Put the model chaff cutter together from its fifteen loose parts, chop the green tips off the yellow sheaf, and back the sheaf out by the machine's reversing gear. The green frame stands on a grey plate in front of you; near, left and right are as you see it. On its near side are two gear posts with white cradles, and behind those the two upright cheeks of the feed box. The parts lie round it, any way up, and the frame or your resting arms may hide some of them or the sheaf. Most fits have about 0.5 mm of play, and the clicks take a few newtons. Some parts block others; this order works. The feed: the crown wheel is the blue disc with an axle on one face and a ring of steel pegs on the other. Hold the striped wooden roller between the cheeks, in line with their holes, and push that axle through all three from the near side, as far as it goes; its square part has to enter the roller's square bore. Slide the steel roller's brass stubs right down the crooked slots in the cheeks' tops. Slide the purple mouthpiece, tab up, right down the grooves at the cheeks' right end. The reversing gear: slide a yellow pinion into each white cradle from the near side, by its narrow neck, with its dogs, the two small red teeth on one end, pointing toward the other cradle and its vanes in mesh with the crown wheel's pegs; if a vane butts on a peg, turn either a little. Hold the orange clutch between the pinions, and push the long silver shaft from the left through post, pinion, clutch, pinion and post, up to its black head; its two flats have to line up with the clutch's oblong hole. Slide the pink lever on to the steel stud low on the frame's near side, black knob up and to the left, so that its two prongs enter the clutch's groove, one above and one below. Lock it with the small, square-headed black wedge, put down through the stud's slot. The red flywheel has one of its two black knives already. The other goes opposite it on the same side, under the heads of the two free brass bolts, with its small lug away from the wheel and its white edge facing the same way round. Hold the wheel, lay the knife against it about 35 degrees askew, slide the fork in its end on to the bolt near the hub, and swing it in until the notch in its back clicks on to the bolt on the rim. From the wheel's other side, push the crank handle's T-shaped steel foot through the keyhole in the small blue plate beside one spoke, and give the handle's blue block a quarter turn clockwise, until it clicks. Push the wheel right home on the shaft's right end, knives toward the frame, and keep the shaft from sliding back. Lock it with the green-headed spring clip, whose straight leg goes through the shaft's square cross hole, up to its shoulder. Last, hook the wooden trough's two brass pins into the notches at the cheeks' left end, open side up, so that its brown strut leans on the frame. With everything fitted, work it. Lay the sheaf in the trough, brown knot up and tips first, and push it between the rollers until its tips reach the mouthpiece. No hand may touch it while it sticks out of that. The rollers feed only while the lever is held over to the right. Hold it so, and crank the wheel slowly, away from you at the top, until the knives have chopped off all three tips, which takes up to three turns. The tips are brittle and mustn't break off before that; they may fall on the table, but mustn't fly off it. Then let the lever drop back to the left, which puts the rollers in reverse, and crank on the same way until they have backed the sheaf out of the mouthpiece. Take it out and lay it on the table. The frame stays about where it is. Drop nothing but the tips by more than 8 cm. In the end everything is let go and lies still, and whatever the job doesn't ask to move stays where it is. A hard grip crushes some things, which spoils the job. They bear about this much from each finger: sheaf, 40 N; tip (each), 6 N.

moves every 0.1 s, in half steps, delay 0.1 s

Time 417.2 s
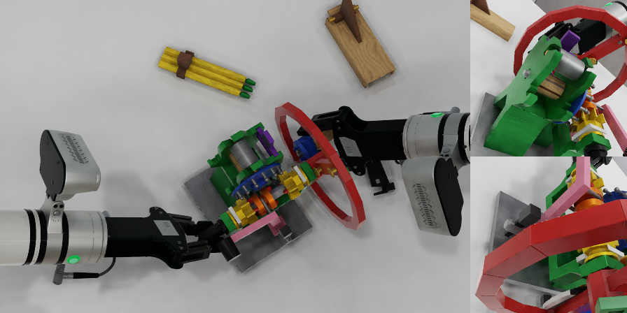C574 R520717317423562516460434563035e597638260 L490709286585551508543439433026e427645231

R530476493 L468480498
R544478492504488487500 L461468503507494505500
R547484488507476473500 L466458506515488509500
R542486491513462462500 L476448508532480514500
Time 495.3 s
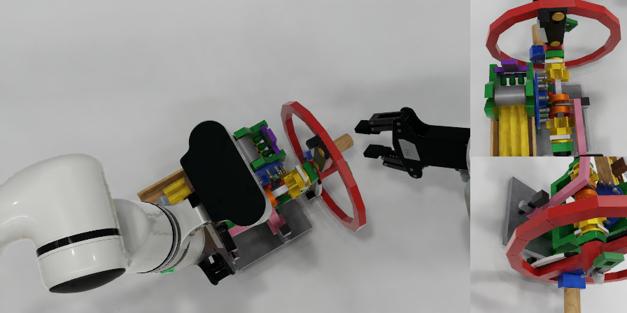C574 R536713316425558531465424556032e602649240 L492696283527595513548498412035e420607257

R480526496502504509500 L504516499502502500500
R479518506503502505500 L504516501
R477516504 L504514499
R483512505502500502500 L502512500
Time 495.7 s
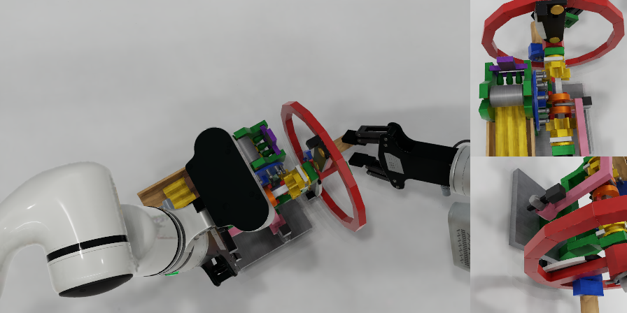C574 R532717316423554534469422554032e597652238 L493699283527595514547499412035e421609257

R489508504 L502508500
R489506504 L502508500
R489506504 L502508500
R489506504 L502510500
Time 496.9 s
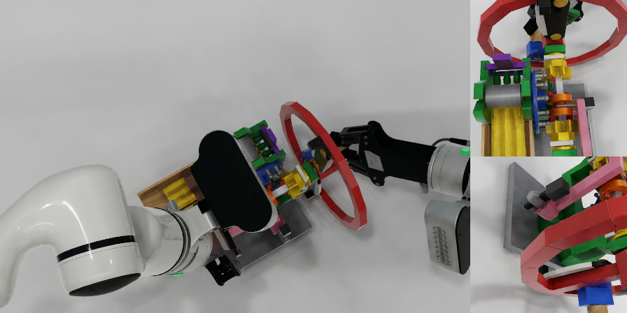C574 R528720318423553535470421553018e594652241 L494702283527595514547499412024e422611257

hold
hold
hold
hold
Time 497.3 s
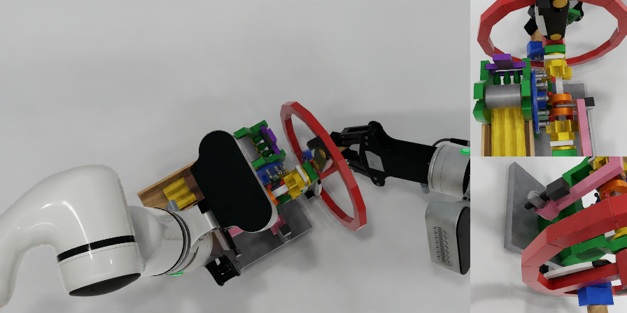C574 R528720317422553535470421554018e594652241 L494702283527595514547499412024e422611257

hold
L508494503494500509490
L513488508489500518490
L518486511488502520490
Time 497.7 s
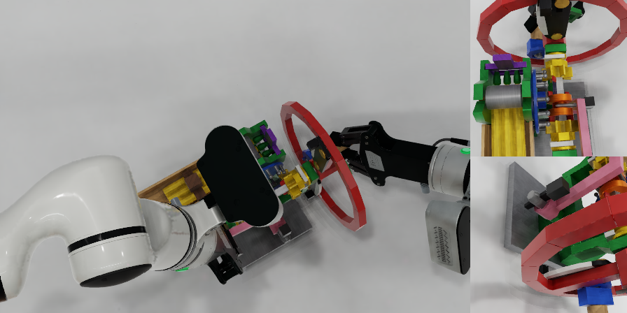C574 R528720317422553535470421554018e594652241 L495701284521597510548498412024e427610260

L519488510490502519490
R506504487 L513492506494502513490
R515506474 L509494506497502508490
R520506467 L508496503499500506490
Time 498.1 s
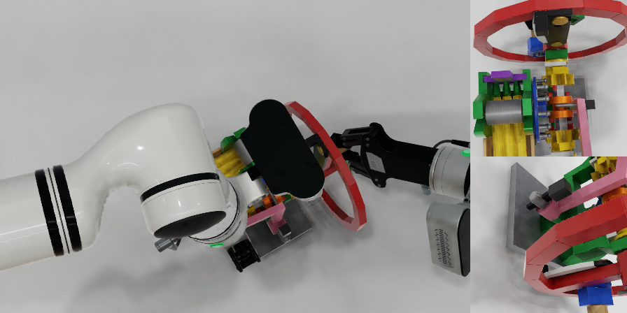C574 R529720315423553535470421554018e595652239 L497699285511599504547498412024e438607266

R520500467 L508498503499500504490
R518494469 L508498503497500504490
R518490469 L508498503497500504490
R517482473e530494467 L508498503497500504490
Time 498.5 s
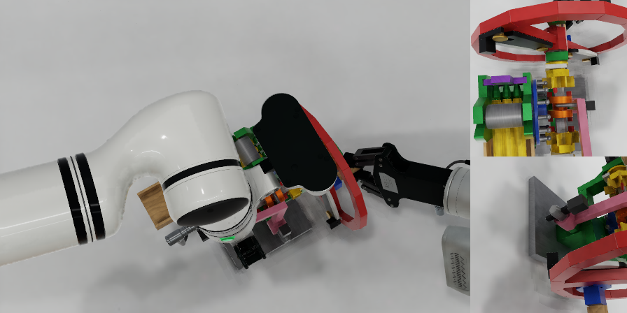C574 R532720309423553535470421554018e598653232 L497699285508600502548498412024e441606268

R517478475e532492469 L508498503497502504490
R518474479 L508498503499502504490
R514472480 L508498503499500504490
R511468486 L506498503
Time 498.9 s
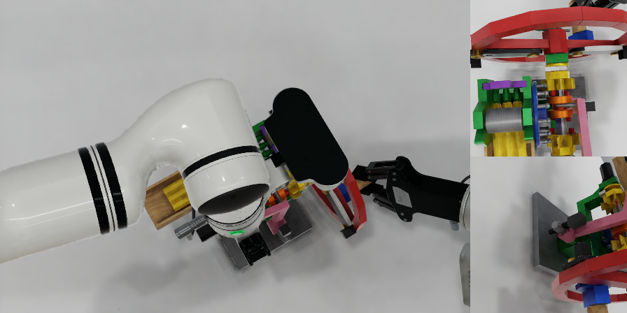C574 R535715304422553534470421554018e603652226 L498698286505600501548498412024e444606269

R510466490 L504500503
R507464493 L504500503
R505464497 L504500503
R499464504
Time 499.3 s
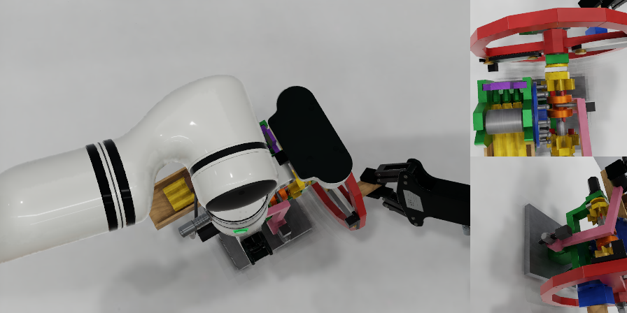C574 R536708303422553534470421554018e607650223 L498698286504600500548498412024e446605269

R499464508
R496466511
R493466515
R490470521
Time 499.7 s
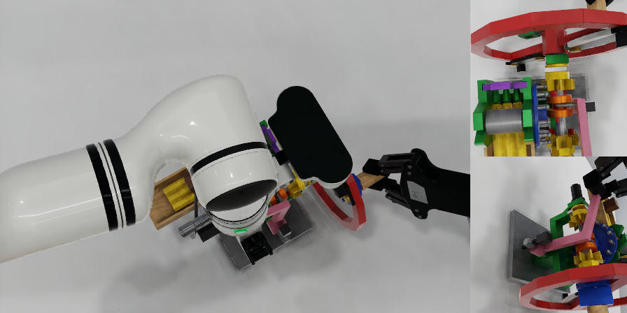C574 R535701304423553535471421554018e609648225 L498698286504600500548498412024e446605269

R487472524
R485478528
R484480530
R484488532
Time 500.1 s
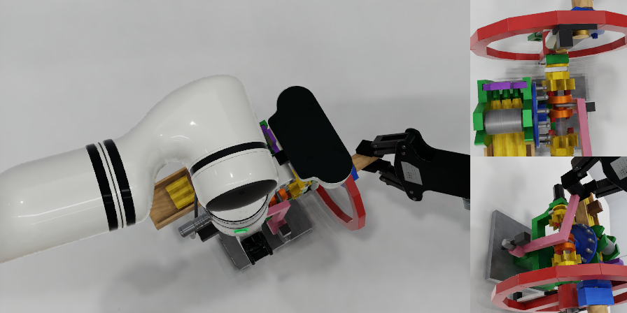C574 R532697309422553534470421554018e610647229 L498698286504600500548498412024e446605269

R484492532
R490496521
R490500519
R488502520
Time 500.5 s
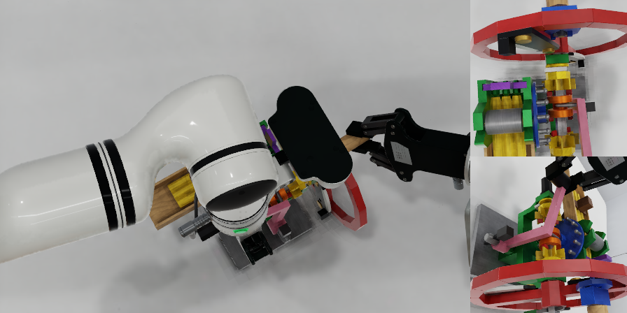C574 R530696314422553534470421554018e608647234 L498698286504600500548498412024e446605269

R488502520
R494502511
R494504509
R494504511
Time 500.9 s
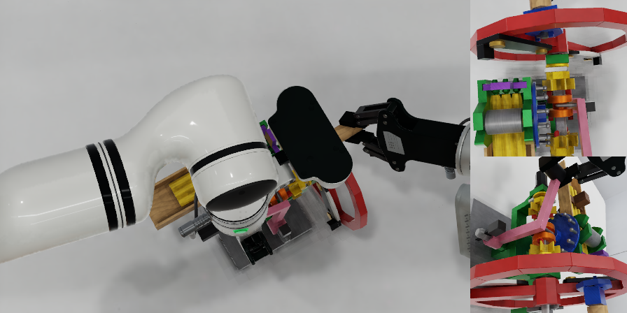C574 R528696317422553535470421554018e607647237 L498698286504600500548498412024e446605269

R494506513
R494506513
R492506511
R495504507
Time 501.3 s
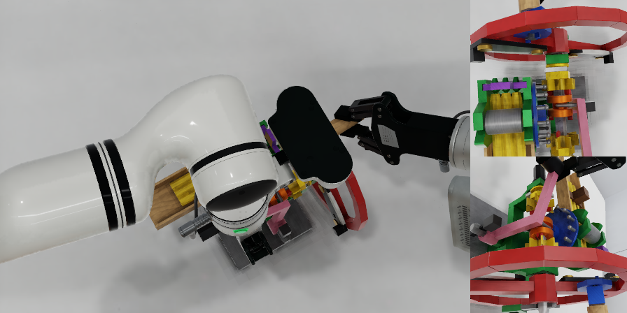C574 R527698319422553535470421554018e605647239 L498698286504600500548498412024e446605269

hold
hold
hold
hold
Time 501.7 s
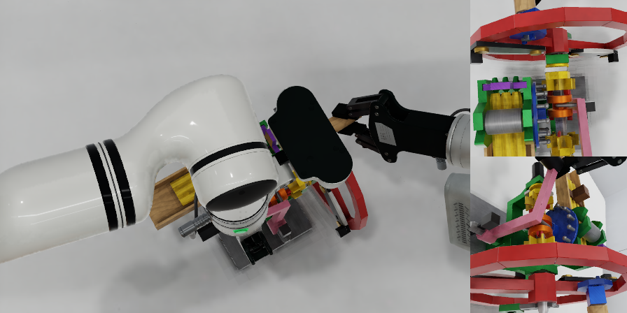C574 R527698319422553535470421554018e604647240 L498698286504600500548498412024e446605269

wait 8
R494508509
R490518519
R488526520
R489530516
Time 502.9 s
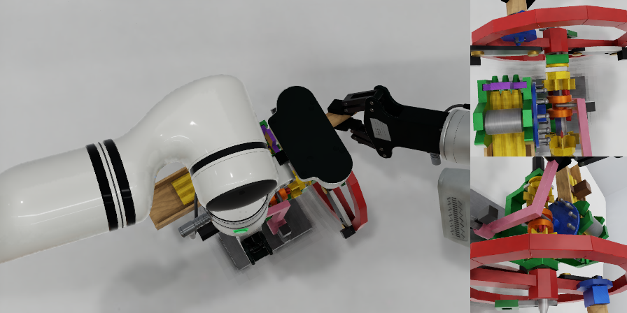C574 R525701322422553535470421553018e602648242 L498698286504600500548498412024e446605269

R492532513
R494534509
R495536503
R498536500
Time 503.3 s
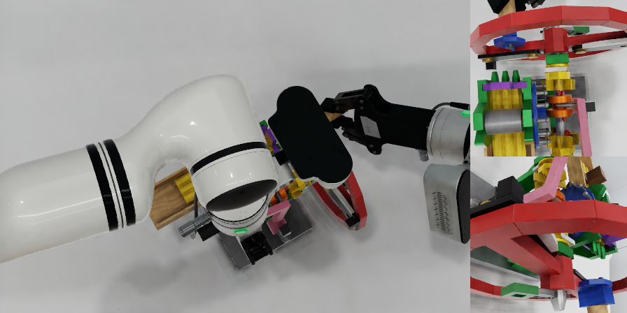C574 R524708324423553535470421553018e598649245 L498698286504600500548498412024e446605269

R501534494
R504534491
R507532485
R507530483
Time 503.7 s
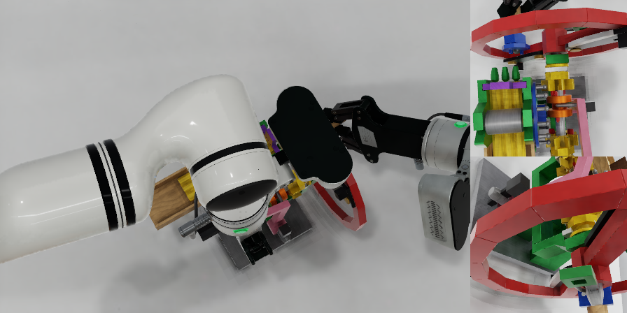C574 R525715323423553535470421553018e595650245 L498698286504600500548498412024e446605269

R510526477
R515526474
R518520471
R518516469
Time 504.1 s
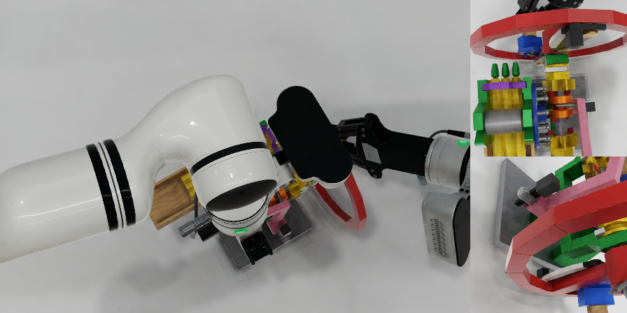C574 R527719318423553535470421553018e595651241 L498698286504600500548498412024e446605269

R518510469
R518506467
R518498467
R520494467
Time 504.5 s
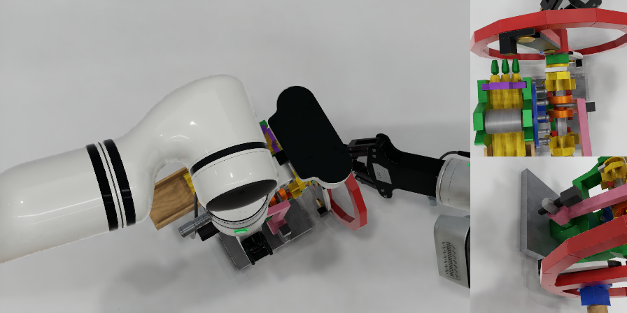C574 R531721312423553535470421554018e597652236 L498698286504600500548498412024e446605269

R520488469
R518484471e530494467
R517478475e532490469
R518474479
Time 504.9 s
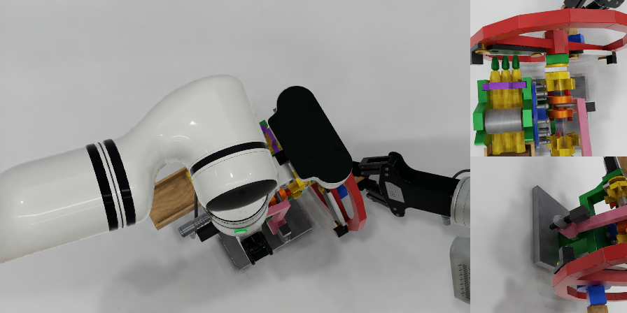C574 R534718306422553535470421554018e602652229 L498698286504600500548498412024e446605269

R513470482
R511468484
R508468489
R505472495
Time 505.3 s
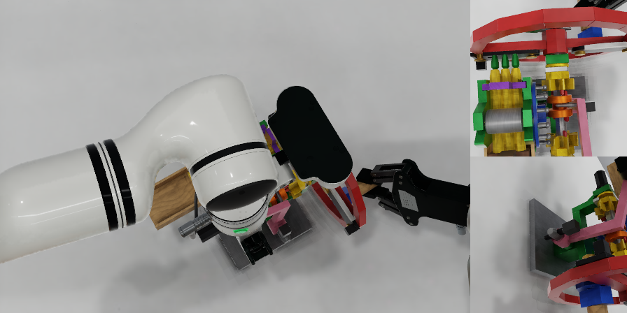C574 R536712303422553535470421554018e606650225 L498698286504600500548498412024e446605269

R505476497
R502486498
R502490500
R502488502
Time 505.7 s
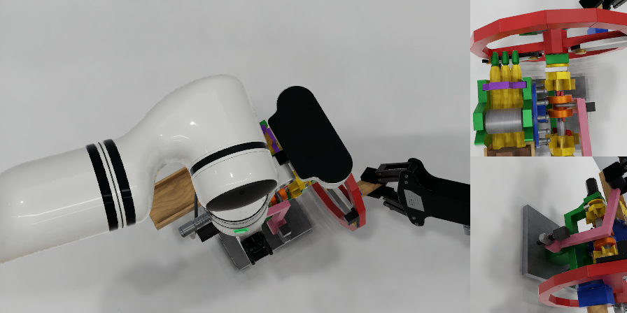C574 R536708302422553535470421554018e608649223 L498698286504600500548498412024e446605269

R502484502
R502482502
R502484502
R502492502
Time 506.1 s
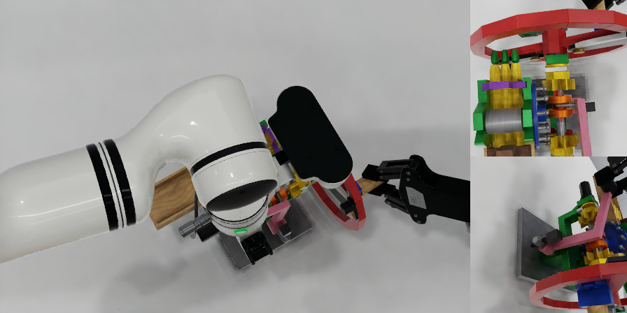C574 R536705303422553534470421554018e609649223 L498698286504600500548498412024e446605269

hold
hold
hold
hold
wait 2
